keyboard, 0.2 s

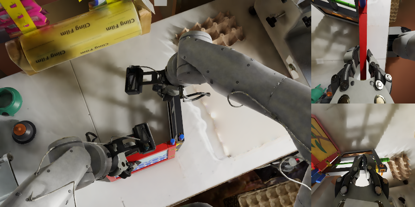R 15 906 323, -30 96 1, 4 0 100, 0. L -56 911 137, 48 86 19, 36 0 -93, 19. Camera 1063, 0 95 30, 100 0 0

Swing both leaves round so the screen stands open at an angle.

R> d2 w3 L> a2 r1 w2 x15
